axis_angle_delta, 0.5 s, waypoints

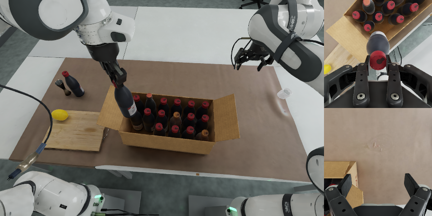R 550 -347 332, 0 -1 -100, -4 -100 1, 88. L 326 173 470, -2 -1 -100, -71 -71 2, 32. Camera -7 -3 871, 52 5 -85, 7 -100 -1

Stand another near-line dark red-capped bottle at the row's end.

left position: 11.2 16.0 -0.1; rotation: 0.40 -0.44 0.80 2.6; gripper: 0.0
